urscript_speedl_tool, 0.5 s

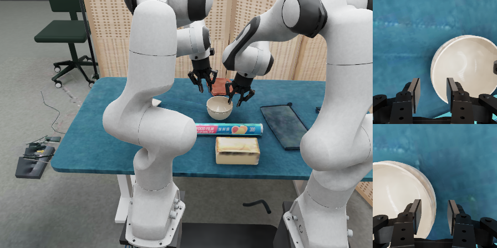R 215 730 1084, -20 98 6, 94 21 -28, 30. L 85 681 1119, 19 98 -6, 94 -20 -28, 30. Camera 821, 0 62 78, 100 0 0

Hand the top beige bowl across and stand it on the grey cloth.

speedl(in_tool([-0.001, 0.001, -0.001, 0.00, 0.00, 0.00]), a=5) # right
rq_move(165) # right
speedl(in_tool([-0.018, -0.001, 0.013, -0.01, 0.12, 0.02]), a=5) # left
rq_move(165) # left
